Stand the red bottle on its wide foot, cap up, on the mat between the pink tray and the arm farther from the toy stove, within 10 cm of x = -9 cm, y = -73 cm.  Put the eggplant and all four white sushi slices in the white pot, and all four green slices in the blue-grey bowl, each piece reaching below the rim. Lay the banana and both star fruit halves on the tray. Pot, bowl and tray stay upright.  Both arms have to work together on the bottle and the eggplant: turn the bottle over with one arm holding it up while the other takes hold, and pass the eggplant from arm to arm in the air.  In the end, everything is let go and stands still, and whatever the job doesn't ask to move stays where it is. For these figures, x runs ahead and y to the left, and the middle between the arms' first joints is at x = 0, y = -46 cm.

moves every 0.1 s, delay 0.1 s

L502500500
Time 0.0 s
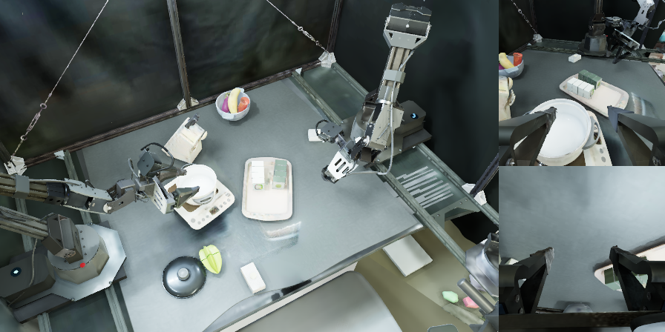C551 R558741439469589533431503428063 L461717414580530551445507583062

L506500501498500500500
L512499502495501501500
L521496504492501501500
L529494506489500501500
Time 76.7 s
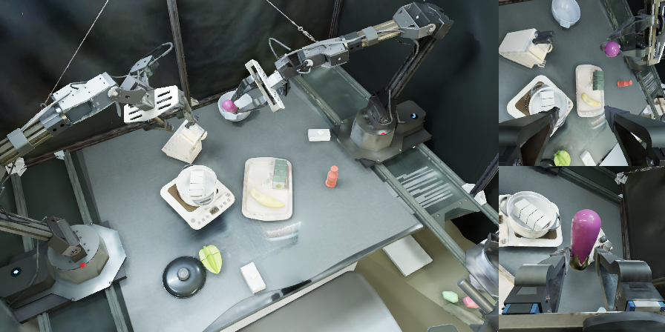C551 R488693457420558483452456576026 L458678427549579538413549509054

R502515500501500497490
R501515500501499497490
R501515500501499497490
R501515501501500497490
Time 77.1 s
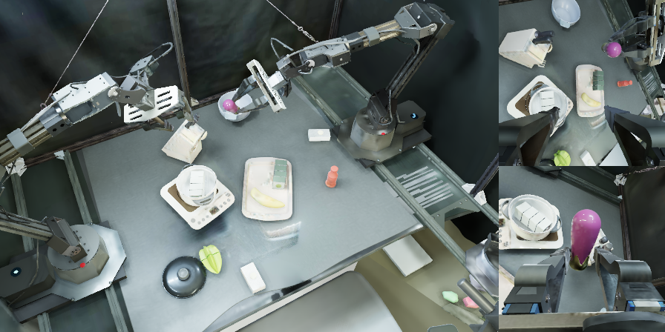C551 R488693457420557483452457576026 L458678427549579538413549509054

R500513501
R500509501
R500505500
R500503501
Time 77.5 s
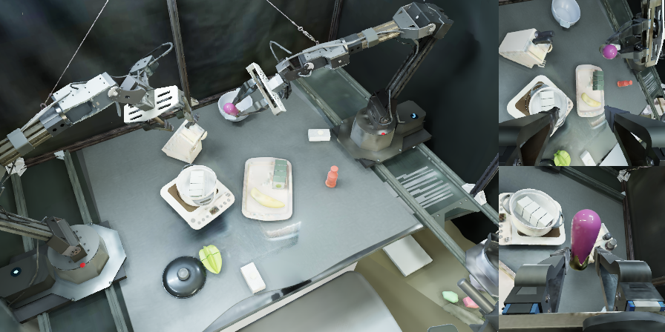C551 R488696457421559483451457576026 L458678427549579538413549509054

hold
hold
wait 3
L510502511502500501494
L521505521504499502494
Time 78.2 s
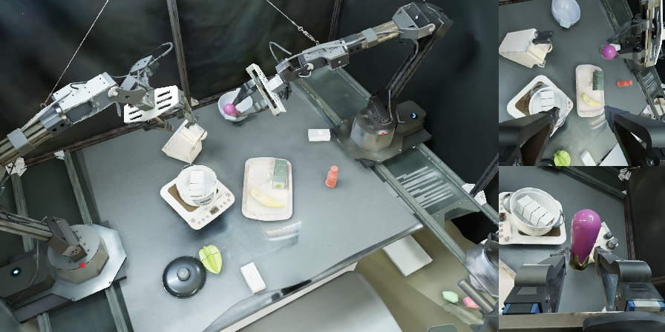C551 R488696457421559483451457576026 L458678428548579538413549509053

L523504522504499502500
L526503523504499502500
L528502526505498502500
L526502523505499502500
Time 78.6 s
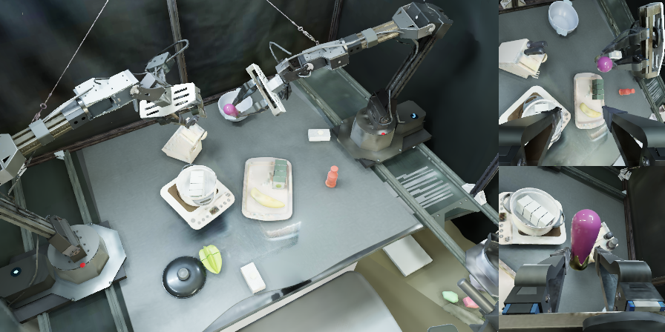C551 R488696457421559483451457576025 L466681436545579542412546509049

L526503523505499502500
L527502526505499502500
L524501524505499501500
L521503521504499501500
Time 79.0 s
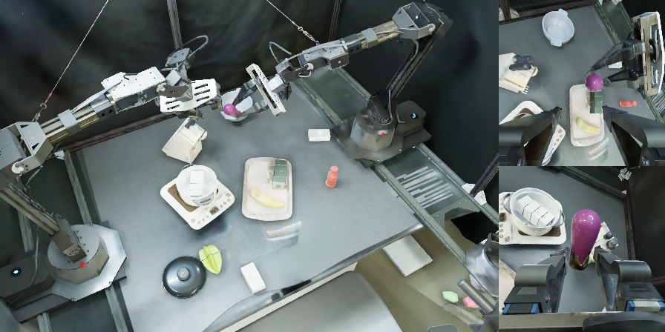C551 R488696457421559483451457576025 L475684444542578546410543509049

L519506518504499500500
L516506515503500500500
L512505512
L508505510
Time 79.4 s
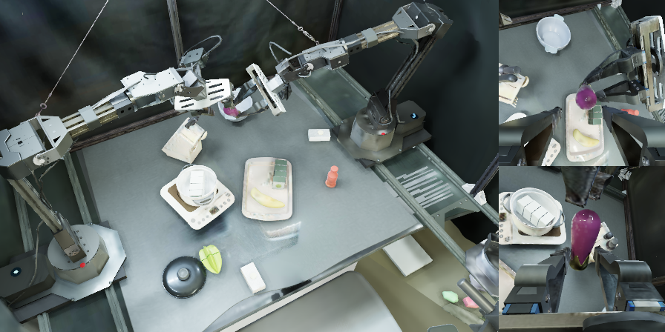C551 R488696457421559483451457576025 L482688450540578548409541510049

L507503509
L505502508
L503500507
L501498507
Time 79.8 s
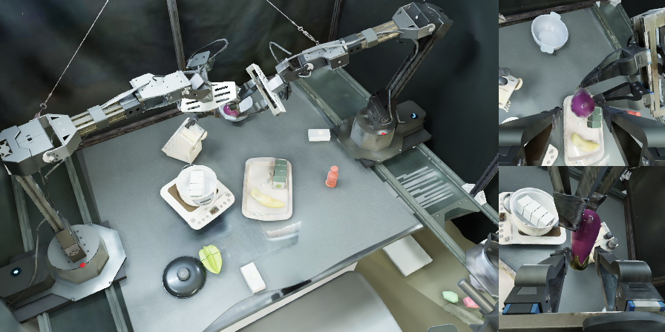C551 R488696457421559483451457576025 L485691452541578548409541511049

L501499508
L501500508
L500499508
L499496506
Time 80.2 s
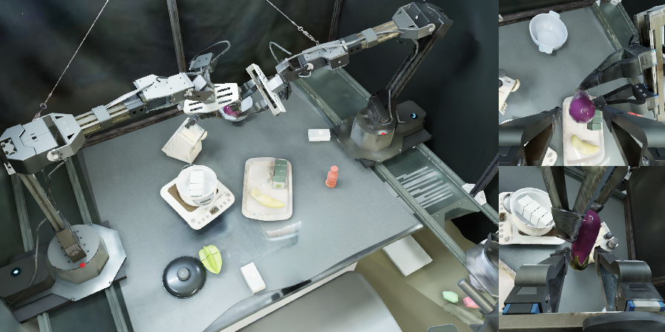C551 R488696457421559483451457576025 L486693453541578548409541511049

L498494505
L498493504
L498493504
L498493504
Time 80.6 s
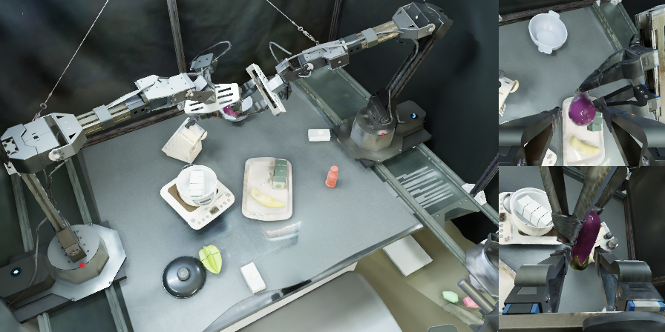C551 R488696457421559483451457576025 L486694453541577548409541511049

L498494503
L499495501
L499496500
L499496500
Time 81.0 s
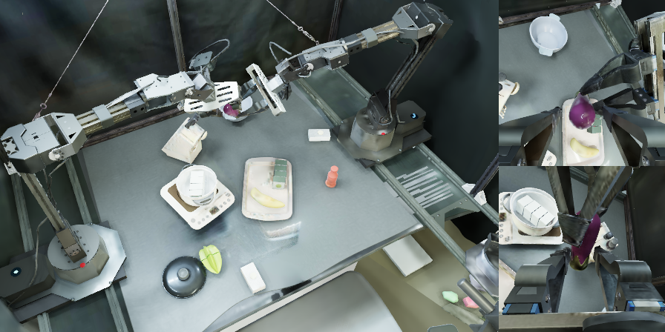C551 R488696457421559483451457576025 L486693454541577549410541510049

L499497500
L499498500
L500498500
L500498500
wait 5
L500500500500500500460
L500500500500500500460
L500500500500500500466
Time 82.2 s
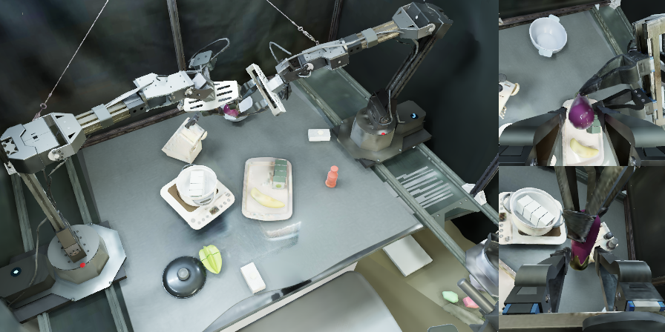C551 R488696457421559483451457576025 L486692455541577549410541511031

L500500500500500500474
L500500500500500500474
L500500500500500500474
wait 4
R500500499500500500538
R500500499500500500538
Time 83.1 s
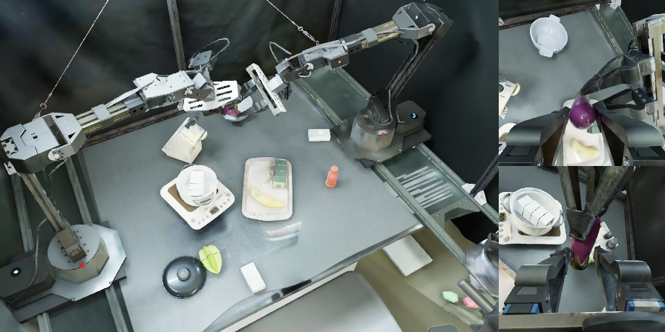C551 R488696457421559483451457576028 L485692455541577549410541511027

R500500500500500500531
R500499500500500500511
hold
hold
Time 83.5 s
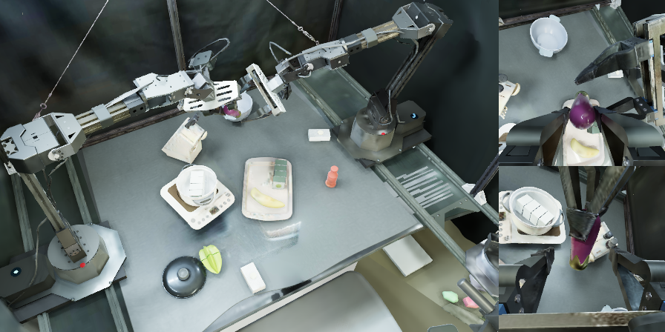C551 R488696457421560483451457576061 L485692455541577549410541511027

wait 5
L490488488
L479476476
L476489466494500505490
L480512463487500511490
L484531463482500515490
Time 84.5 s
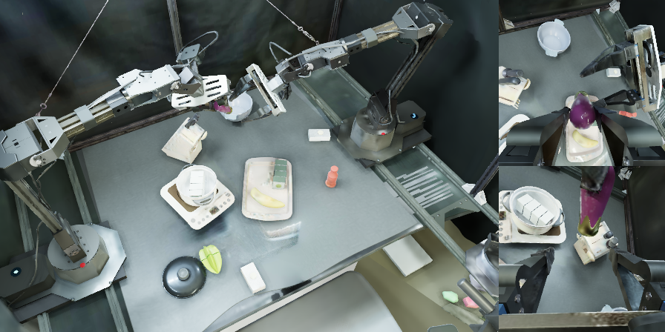C551 R488697457422560483451457576061 L479685448539578548409540509027

L486535464481501515490
L492529474486501511490
L493531475486501511490
L491536472485501514490
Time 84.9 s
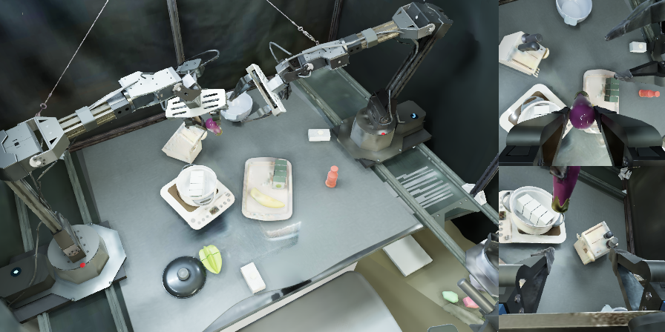C551 R488697457422560483451457576061 L474692439528590534404529502027

L493532477487501512490
L493534479487501512490
L493536481486500512490
L493537481486500512490
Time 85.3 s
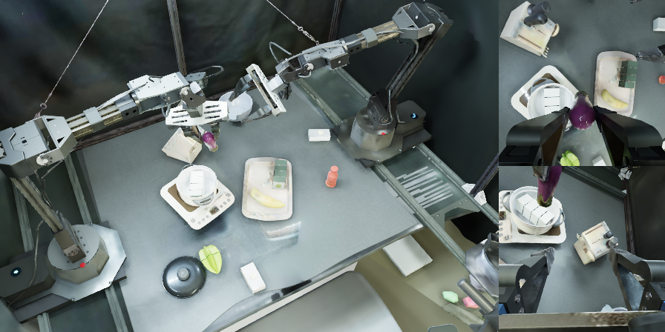C551 R488697457422560483451457576061 L472700432518596521402519499027

L495528486490501509490
L495525489492501508490
L496525490492501508490
L495526490492500508490
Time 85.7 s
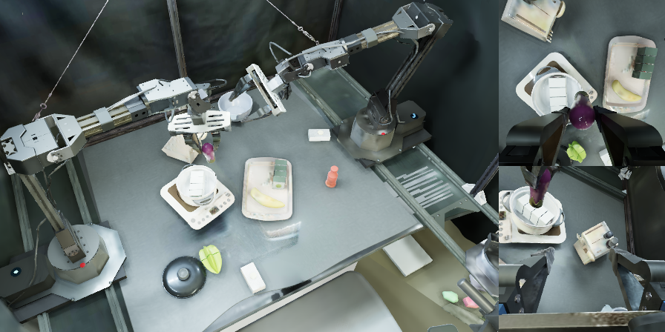C551 R488697457422560483451457576061 L471706429511599512401511499027

L495523491493500507490
L495521492493500506490
L495520493493500506490
L494520493494500507490
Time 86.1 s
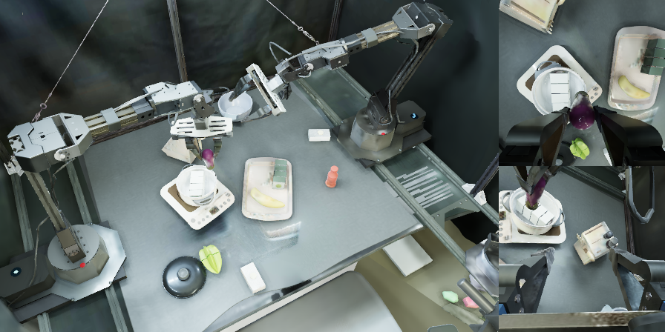C551 R488696457422560483451457576061 L471710428507600507400507499027

L495519494494499506490
L495517494495499506490
L496514495496499505490
L496511496497500504490
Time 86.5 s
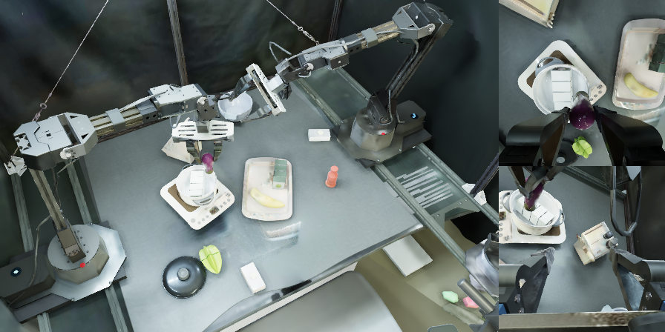C551 R488696457422560483451457576061 L470713427503600503400503499027

L496510496497500503490
L497509496497499503490
L497509497498499503490
L497508497498499502490
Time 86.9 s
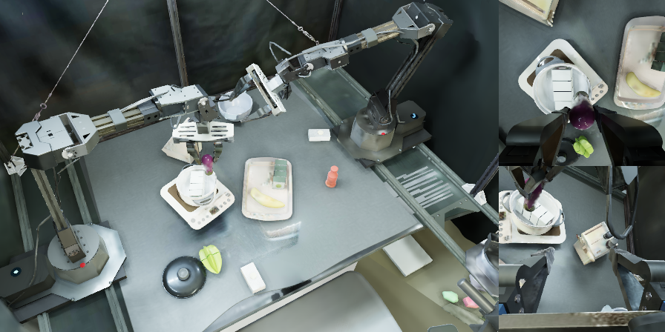C551 R488696457422560483451457576061 L470714427502600502400502499027

L497506497
L499504498
L499502499
hold
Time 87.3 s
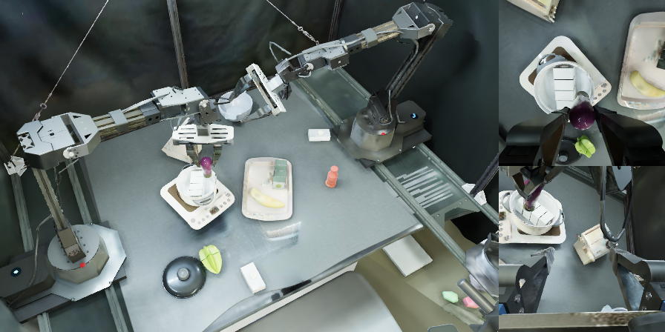C551 R488696457422560483451457576061 L469715426500600500400500498027

hold
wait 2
R502507497501498497500
R508526490506494490500
R517549481512487480500
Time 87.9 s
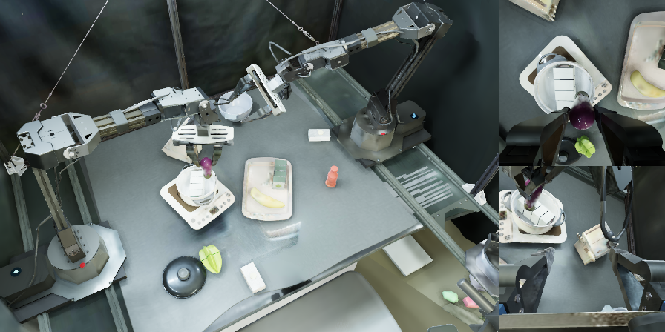C551 R489698457423561483449457575061 L469716426500600500400500498027

R529569473518480471500
R543578471521475465500
R554578474523472462500
R561570481522471462500
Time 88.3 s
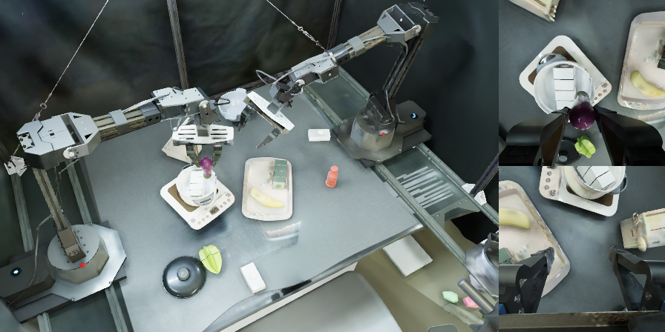C551 R499720448453587484420466550061 L469716426500600500400500498027

R560557488520473465500
R551541494516478471500
R535525498511485480500
R519512501505493489500
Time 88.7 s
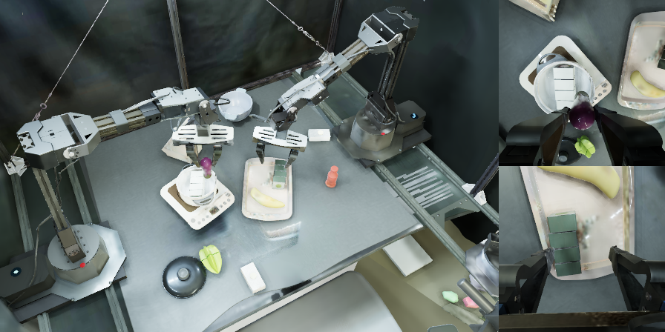C551 R518739443493600497402493518061 L469716426500600500400500498027

R508505502502498495500
R504502502
R503502502
R504502502
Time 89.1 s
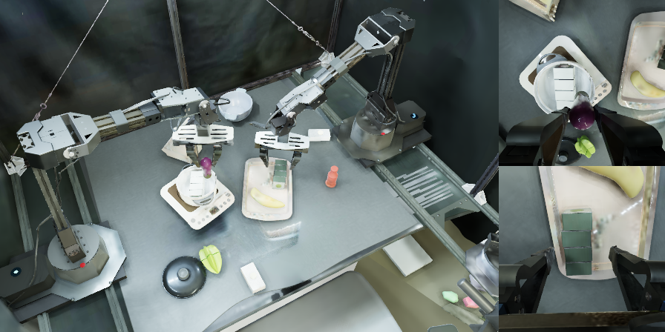C551 R520741443498600499401498514061 L469716426500600500400500498027

R503502502
R502502501
R502502501
R502501500
hold
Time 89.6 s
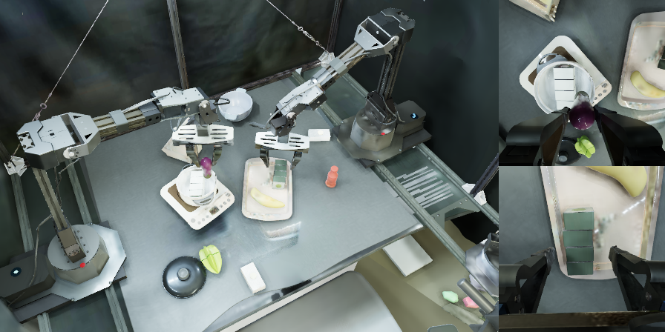C551 R521741443499600500401499514061 L469716426500600500400500498027

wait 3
R501505501 L500506500
R501509501 L500511501
R501512501 L501515500
R502510501501499500500 L500513500
R502509501 L500514500
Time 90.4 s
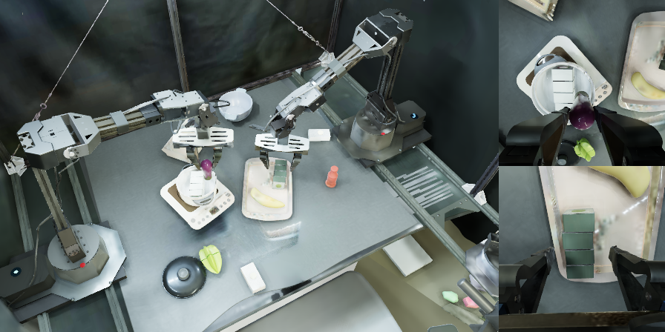C551 R520743443499600500401499514061 L469718426501600501400501498027

R502509501 L500514500
R502509500 L500514500
R502509500 L500512500
R502508500 L500512500
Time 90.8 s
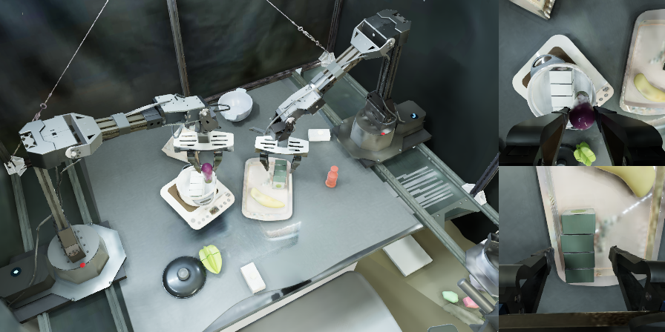C551 R520746443499600500401499514061 L469722426501600501400501498027

R502506500 L500510500
R502506500 L500509500
R502505500 L500510500
R502505500 L500510500
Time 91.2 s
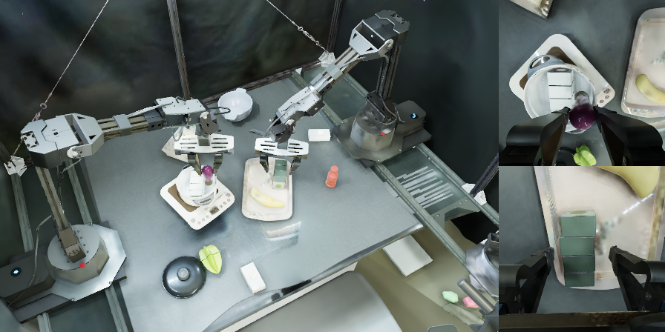C551 R520748443499600500401499514061 L469725426501600501400501498027

R502504500 L500508500
R503504501 L500508500
R503504501 L500508500
R502504500 L500507500
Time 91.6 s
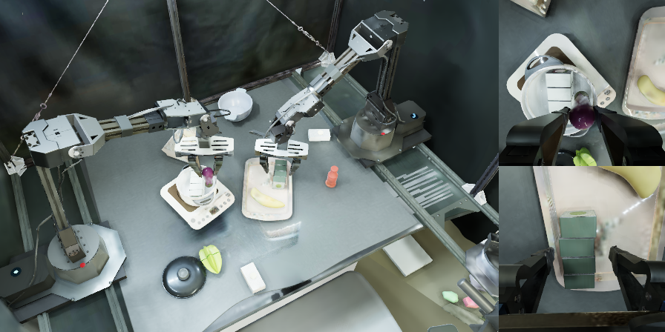C551 R520748443499600500401499514061 L469727426501600501400501498027

R502504500 L500506500
R502503500 L499507500
R502503500 L500507500
R502504500 L500506500
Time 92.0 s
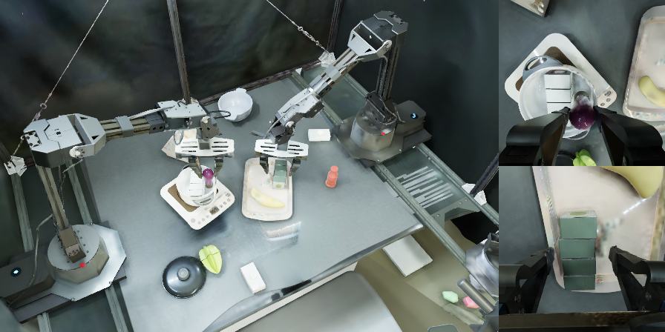C551 R520749443499600500401499514061 L469728426501600501400501498027

R503504501 L500507500
R502504500 L500507499
R502504500 L500507499
R501503500 L500506499
